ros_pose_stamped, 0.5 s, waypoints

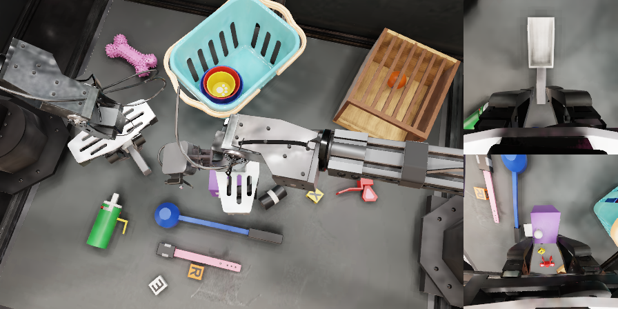R 19 -9 100, 0 -2 -100, 97 23 -1, 49. L 30 216 59, 0 0 -100, 75 -66 0, 27. Camera -115 -29 700, 28 8 -96, 24 -97 -1
right_pose: {position: {x: 0.0191, y: -0.0094, z: 0.1004}, orientation: {x: 0.622, y: 0.783, z: -0.010, w: 0.007}}
right_gripper: {position: 0.0491}
left_pose: {position: {x: 0.0301, y: 0.2161, z: 0.0595}, orientation: {x: 0.911, y: 0.412, z: 0.000, w: 0.002}}
left_gripper: {position: 0.0265}

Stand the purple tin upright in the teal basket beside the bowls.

right_pose: {position: {x: 0.1503, y: 0.0294, z: 0.2431}, orientation: {x: 0.756, y: 0.651, z: 0.061, w: -0.027}}
right_gripper: {position: 0.0072}
left_pose: {position: {x: 0.0302, y: 0.2162, z: 0.0593}, orientation: {x: 0.911, y: 0.413, z: 0.000, w: 0.002}}
left_gripper: {position: 0.0266}
